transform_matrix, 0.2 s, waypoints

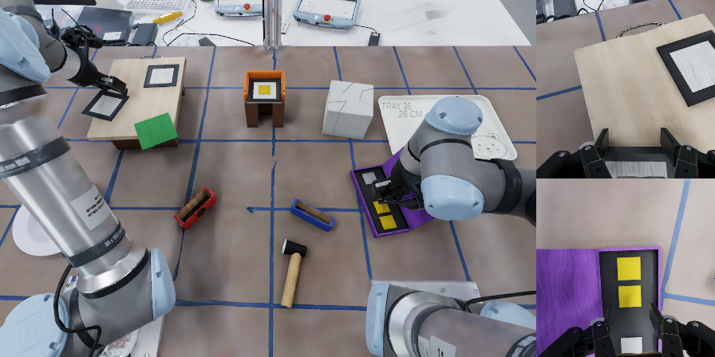R 321 -301 68, 0 0 -100, -20 98 0, 44. L 651 481 124, 45 -13 -88, -28 -96 0, 62. Camera 4 -2 725, 49 2 -87, 2 -100 -1
right matrix: -0.980 -0.199 0.000 0.321 -0.199 0.980 -0.002 -0.301 0.001 -0.001 -1.000 0.068; gripper: 0.044
left matrix: 0.851 -0.275 0.447 0.651 -0.243 -0.961 -0.129 0.481 0.466 0.001 -0.885 0.124; gripper: 0.062

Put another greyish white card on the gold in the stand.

right matrix: -0.980 -0.200 -0.001 0.321 -0.200 0.980 -0.001 -0.301 0.001 0.000 -1.000 0.068
left matrix: 0.878 -0.123 0.462 0.630 -0.108 -0.992 -0.058 0.491 0.466 0.001 -0.885 0.124
